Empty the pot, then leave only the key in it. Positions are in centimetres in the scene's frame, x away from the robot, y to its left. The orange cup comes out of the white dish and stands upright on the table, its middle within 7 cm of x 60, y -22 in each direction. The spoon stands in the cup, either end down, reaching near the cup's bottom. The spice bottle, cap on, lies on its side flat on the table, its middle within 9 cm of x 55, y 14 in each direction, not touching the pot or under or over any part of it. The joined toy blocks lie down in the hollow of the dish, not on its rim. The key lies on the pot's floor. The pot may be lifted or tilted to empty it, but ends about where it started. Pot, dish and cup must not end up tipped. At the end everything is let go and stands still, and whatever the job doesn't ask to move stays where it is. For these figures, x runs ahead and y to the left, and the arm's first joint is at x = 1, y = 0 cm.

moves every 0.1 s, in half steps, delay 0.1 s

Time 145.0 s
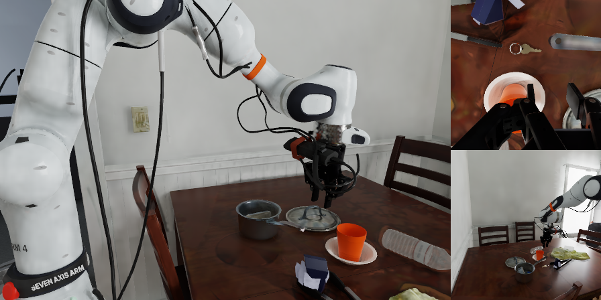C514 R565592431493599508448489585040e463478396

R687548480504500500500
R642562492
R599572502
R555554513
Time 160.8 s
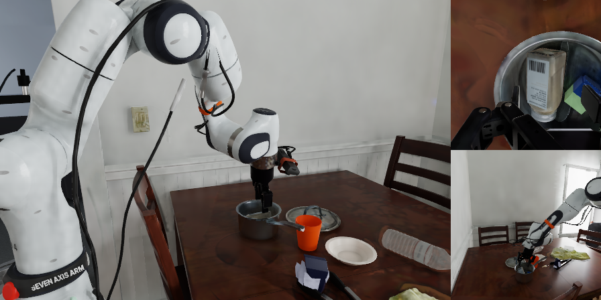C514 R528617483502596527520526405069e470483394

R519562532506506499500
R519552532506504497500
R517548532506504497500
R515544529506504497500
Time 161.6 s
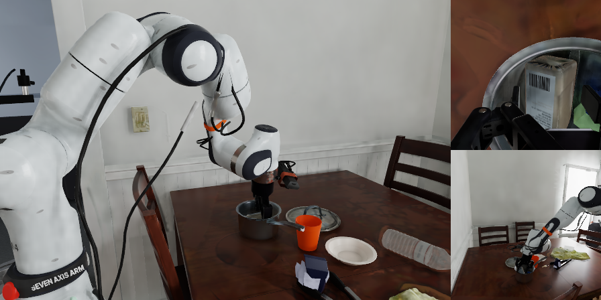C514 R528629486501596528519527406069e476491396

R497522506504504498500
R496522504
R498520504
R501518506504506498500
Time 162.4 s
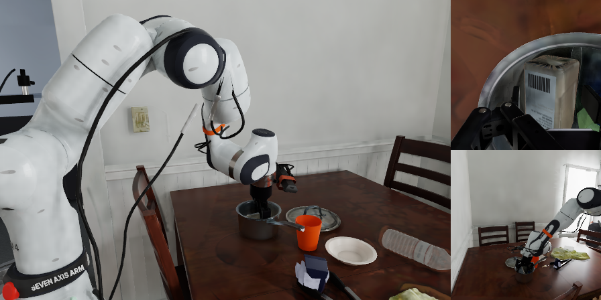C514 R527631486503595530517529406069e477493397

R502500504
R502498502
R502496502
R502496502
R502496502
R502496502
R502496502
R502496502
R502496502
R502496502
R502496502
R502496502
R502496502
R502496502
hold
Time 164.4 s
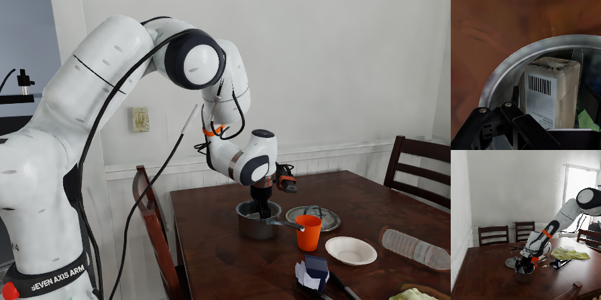C514 R528631486503595530517529406068e477493398

R498502500498498500460
R498502500498498500460
R498504496498500502460
R498504496498500502460
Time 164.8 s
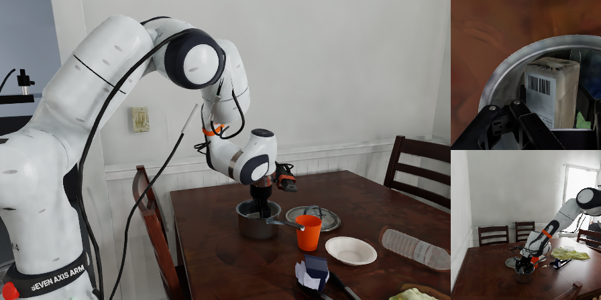C514 R528631487504595530518529406055e477493398

R498504496498500502460
R498504496498500502460
R498504496
R498504496
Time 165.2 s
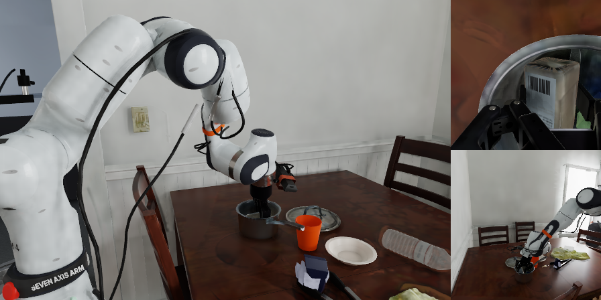C514 R528631487504595530518529406055e477493398

R498504496
R498504496
R493480489
R490454481
R490426477
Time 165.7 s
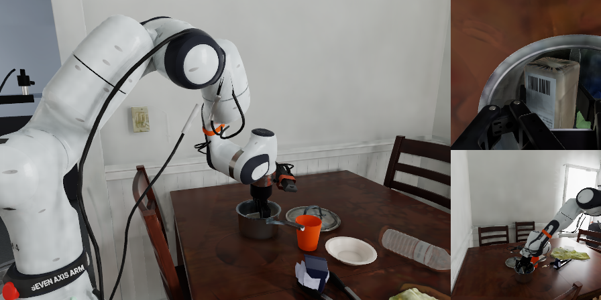C514 R528631487503596529517528406055e477493398

R490400477
R485364473
R477340472
R438346486500498502490e410400444
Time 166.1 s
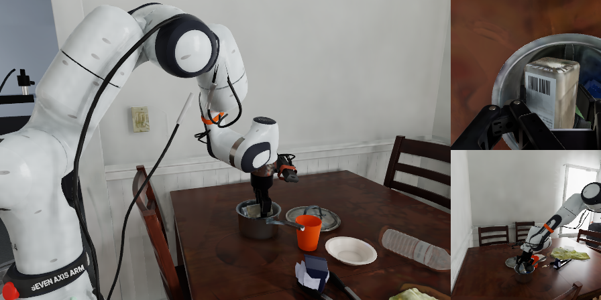C514 R528622486502596529517528405055e474487394

R403364499500498504490e402404459
R367420519498498504490
R346468533498500504490
R339510542498500504490
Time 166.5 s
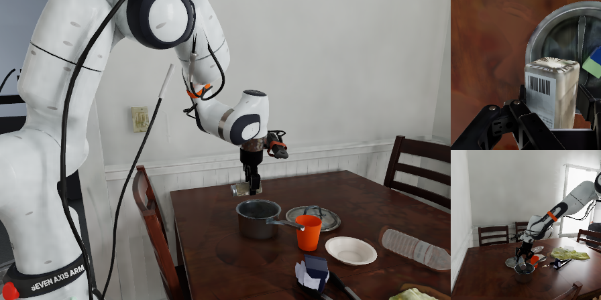C514 R516602488499596529517529406055e463475389

R342530547500502504490
R370562547504502502490
R395588540504504502490
R440614528506504499490
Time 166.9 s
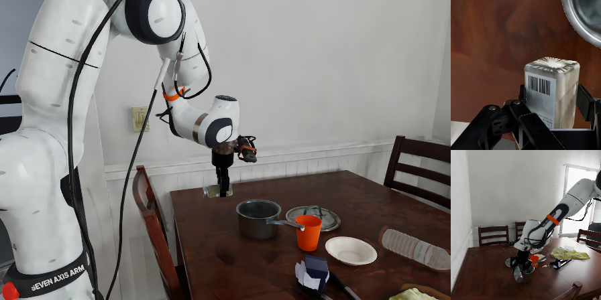C514 R491608495494596526516526405055e459474395

R472634521506502501490
R496616517508502501490
R508594517508502501490
R516560523510502499490
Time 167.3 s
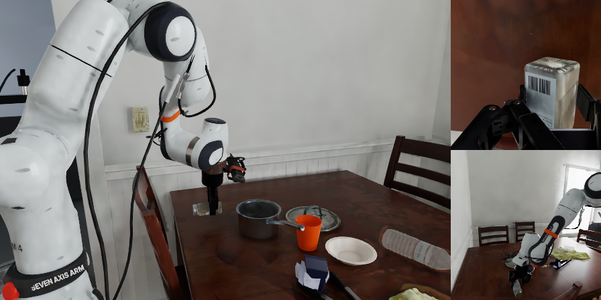C514 R483626495493597524515525404055e463481404

R517536527510502497490
R517514527510502495490
R512502525510500495490
R510500519508500495490
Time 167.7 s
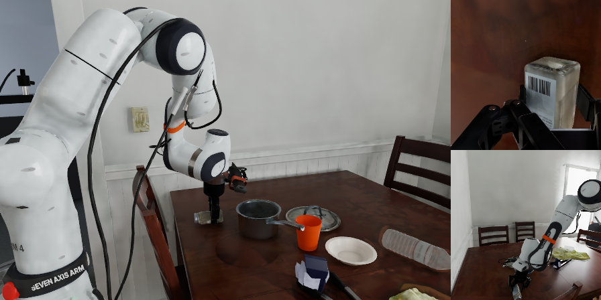C514 R484633496492597525514526404055e467486407

R508500517508500495490
R510500515508500495490
R508500515508500495490
R507500513506502497490
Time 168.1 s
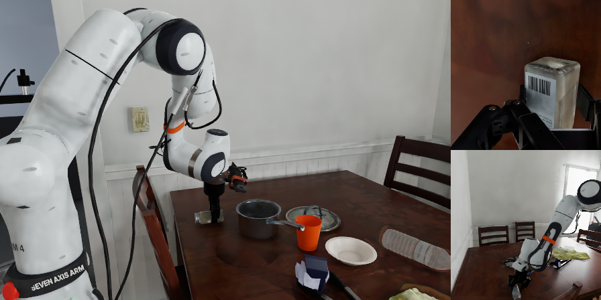C514 R484633497493596525515526405055e467487408

R505500508
R503500506
hold
hold
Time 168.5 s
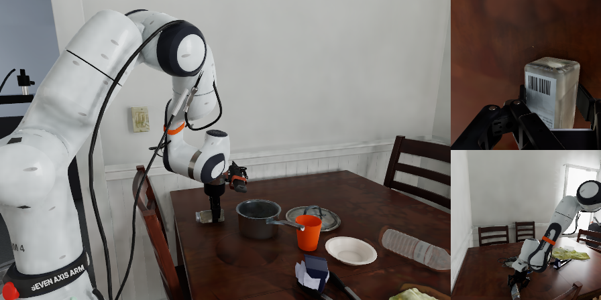C514 R485633498494596528515529405055e467487408

hold
hold
hold
R500500498500500500527
R500500498500500500527
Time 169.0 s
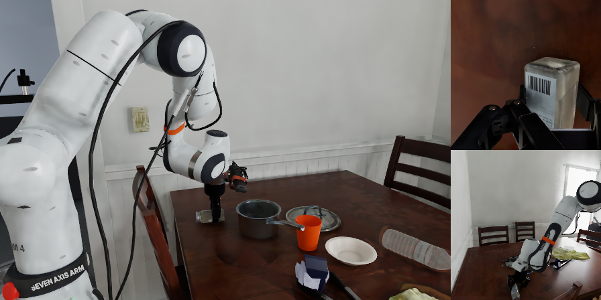C514 R485633499494596528514529405055e467487408

R500500498500500500527
R500500498500498500520
R500500498500498500511
hold
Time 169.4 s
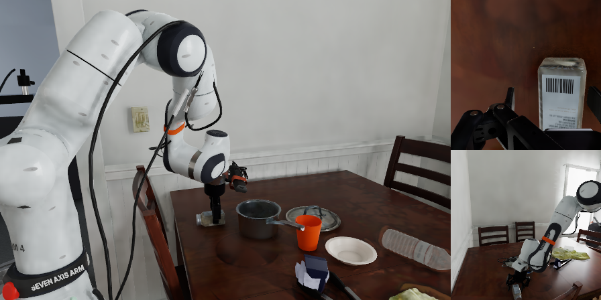C514 R485633499494596528514529405081e467487408

hold
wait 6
R503466492
R509434485
R516416478492516505500
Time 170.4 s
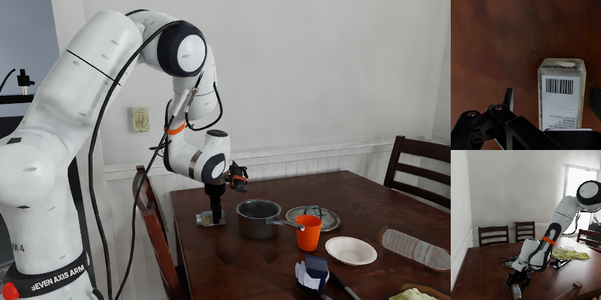C514 R486633498494596528515529405082e467487408

R519410466483534508500
R516418458475552510480
R510426461471564513480
R512434463469570513482
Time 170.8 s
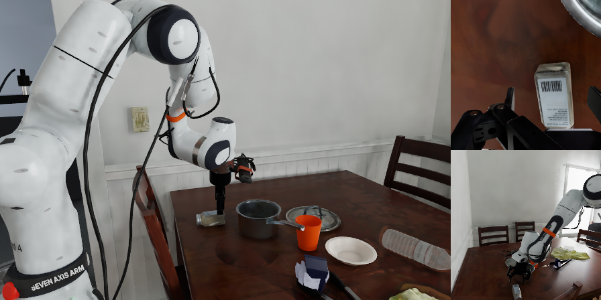C514 R491624497495596526503526404079e464482403

R521442466469574511492
R529448467469576509500
R535452468471578507500
R539456468470578505500
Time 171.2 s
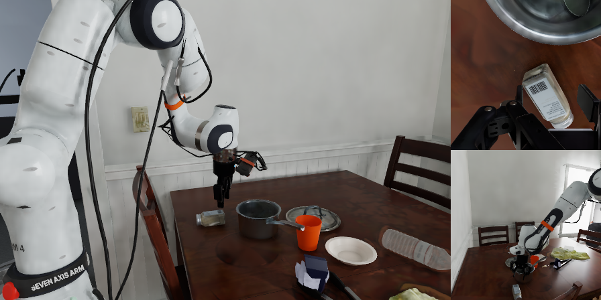C514 R495616491496599512464510407061e456476404

R541458468472578505500
R545460467472578501500
R547462467472576499500
R547464467472576497500
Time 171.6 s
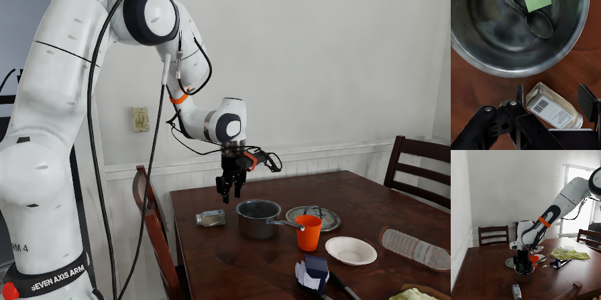C514 R503612486497600500432498426061e453475406

R549464469471576495500
R549466469473576491500
R549470471473576489500
R550474473473574487500
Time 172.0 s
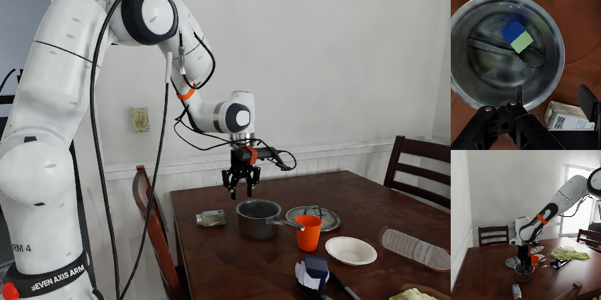C514 R512607480498599488410493457061e452475407

R550476475472574485500
R548482479472574483500
R546488481472574481500
R537502486474574478500
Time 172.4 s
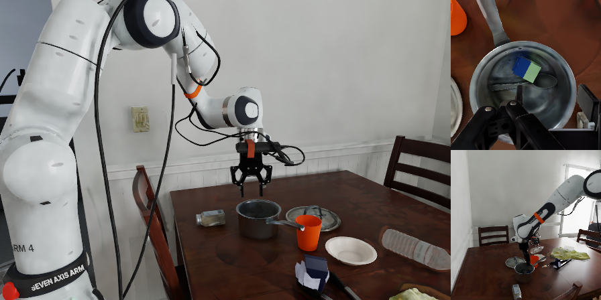C514 R520604474499597476400497493061e453478410

R529514491474572476500
R518528498478558480500
R510536503483544486500
R505526506487528491500
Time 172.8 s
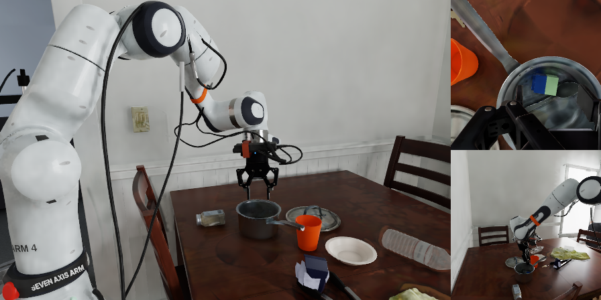C514 R524606472500594467403508522061e455482415

R503512506491516495500
R501498506494510497500
R498488504496508498500
R494486505496506498500
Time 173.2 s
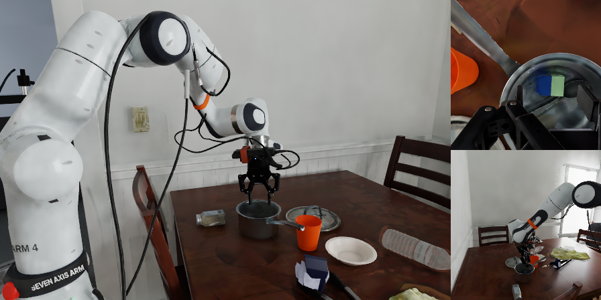C514 R525611472500593464406512531061e457486418

R492488503496504498500
R492492505
R494494503
R496498500
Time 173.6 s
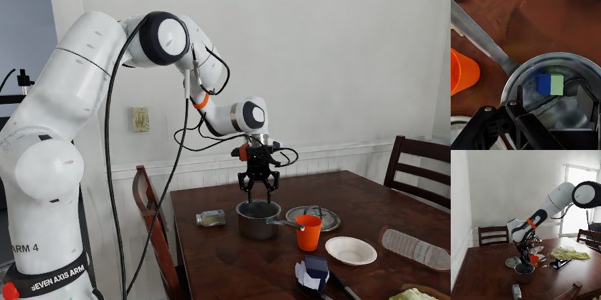C514 R525609472500593462406513532061e456486419

hold
hold
hold
hold
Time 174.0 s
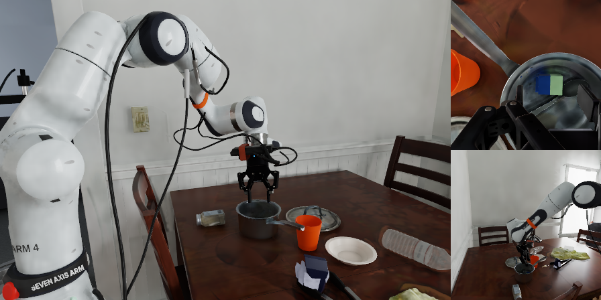C514 R525609472500592462406513533061e456486419

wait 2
R505526506500496502500
R511550509502494500500
R513574513502492500500
R518588516504490498500
R518582516504492498500
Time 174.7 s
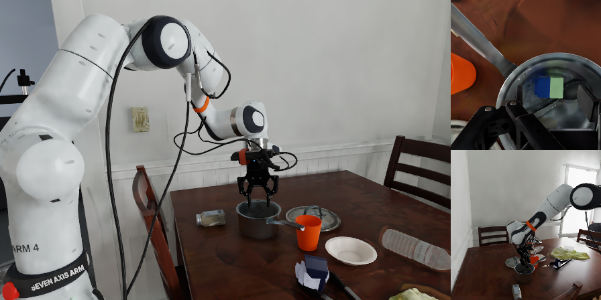C514 R525614472500592461406513532061e457488420

R515570515504494498500
R515554515
R515544515
R517540514
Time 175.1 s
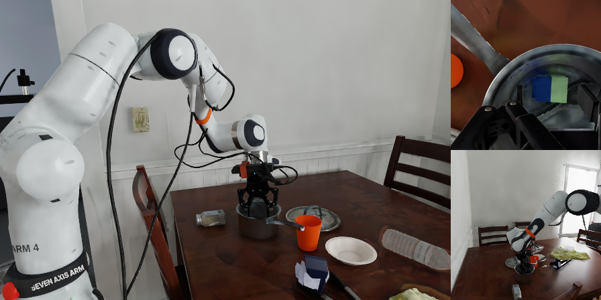C514 R525625472500592461405512530061e460493423

R515540513
R509538507
R504534502
R504524502
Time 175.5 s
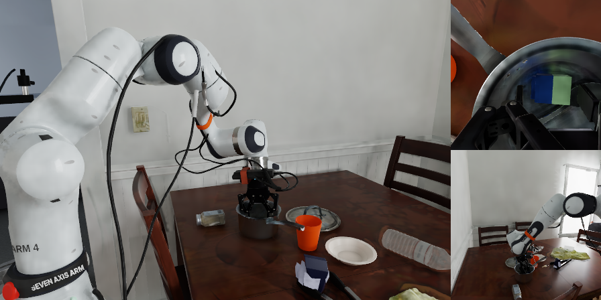C514 R525629473500592461405512529061e461496424

R504514504
R504508504
R504504504
R504504504
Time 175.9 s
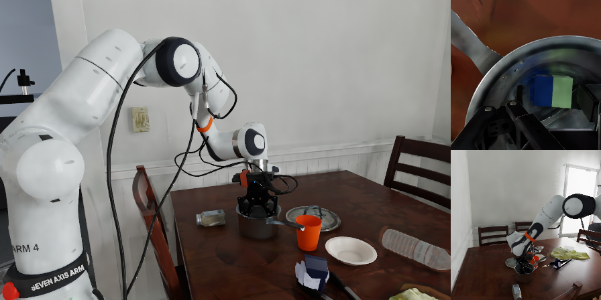C514 R525631472500592461405512529061e462497425

R502504502
hold
hold
hold
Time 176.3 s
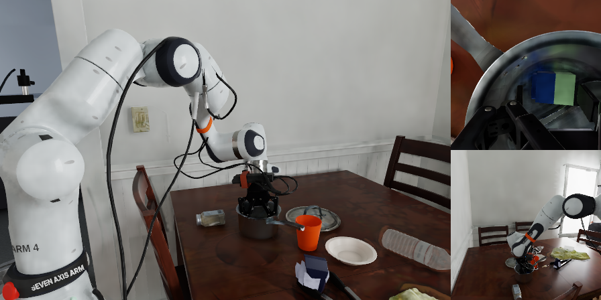C514 R525632473502593463405513529061e462497425

hold
R500496498
R500496498
R500496498
R500496500
R498496500
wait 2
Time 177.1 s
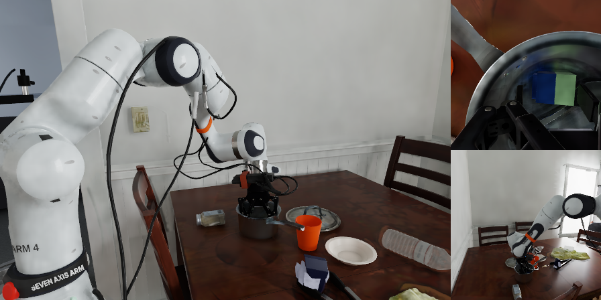C514 R525632473502593463405514529061e462497424

hold
hold
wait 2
R500500500500500500460
R500500500500500500460
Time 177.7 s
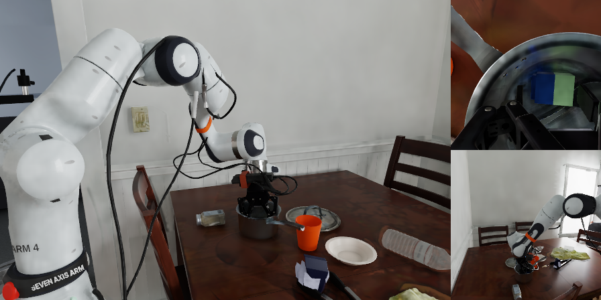C514 R525632473502593463405513529061e461496424

R500500500500500500460
R500500500500500500460
R500500500500500500460
R500500500500500500460
